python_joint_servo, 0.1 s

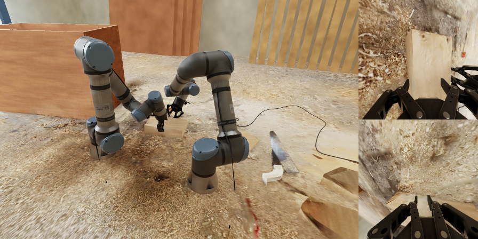R joints -50 -123 -95 -59 120 33, 471 90 40, -39 31 -87, 2 -94 -35, 32. L joints -117 -91 -148 -6 107 -123, 332 71 64, 48 8 -88, 86 14 48, 88. Camera -758 -504 791, 80 34 -48, 39 -92 0
right.servo_j([-0.873, -2.154, -1.652, -1.022, 2.086, 0.570])
right.gripper.move(0.032)
left.servo_j([-2.046, -1.596, -2.589, -0.113, 1.865, -2.151])
left.gripper.move(0.088)

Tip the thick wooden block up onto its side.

right.servo_j([-0.867, -2.158, -1.687, -0.980, 2.087, 0.577])
right.gripper.move(0.000)
left.servo_j([-2.037, -1.652, -2.600, -0.044, 1.861, -2.143])
